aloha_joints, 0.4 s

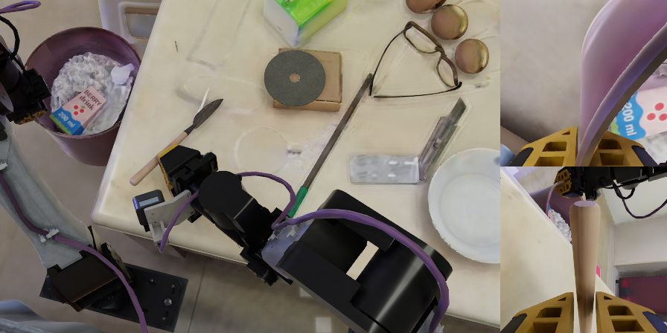R joints 66 117 39 60 2 -72, 200 202 508, 42 85 -32, 40 14 90, 10. L joints 44 131 75 -35 -2 0, 264 499 367, -4 2 -100, 70 -71 -4, 3. Camera 1 5 1311, 27 8 -96, 25 -97 -1
[0.776, 2.291, 1.315, -0.614, -0.042, -0.005, 0.03, 1.151, 2.043, 0.678, 1.047, 0.038, -1.254, 0.11]

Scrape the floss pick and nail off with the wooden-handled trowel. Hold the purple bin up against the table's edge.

[0.751, 2.269, 1.270, -0.550, -0.032, -0.037, 0.00, 1.187, 2.197, 0.782, 1.092, 0.091, -1.227, 0.00]
